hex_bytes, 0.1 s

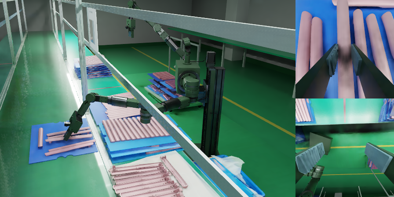R -155 340 2634, 0 100 0, -32 0 95, 86. L -487 787 1481, -54 83 -15, -28 -1 96, 25. Base. Camera 825, 0 34 94, 100 0 0

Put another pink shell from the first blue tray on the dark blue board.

8008008008008008000007E27FD82D800800800E61800800800
